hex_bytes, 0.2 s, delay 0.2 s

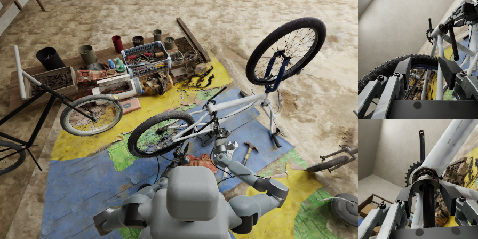R 260 1199 742, -10 -13 99, 46 88 16, 43. L 44 1141 532, 41 -7 91, 57 79 -20, 44. Camera 1635, 0 85 52, 100 0 0

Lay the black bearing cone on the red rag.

76480678072883F707A578008008007FD8078058E8
